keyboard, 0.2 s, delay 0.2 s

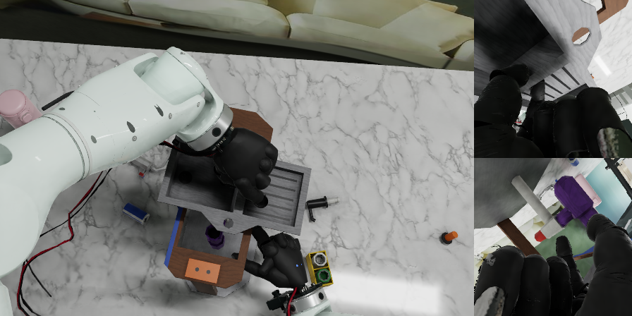R 8 981 178, -98 0 21, -21 4 -98, 37, tips 9 -125 191, 9 -169 188, -10 -138 116, 10 -132 107, 20 -121 92. L 12 825 243, -22 93 -30, 97 16 -20, 13, tips 4 142 189, 5 165 192, -10 135 108, 3 134 100, 19 124 93. Camera 1122, 0 94 34, 100 0 0

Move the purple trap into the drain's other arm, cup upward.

R> z2 L> f6 x13
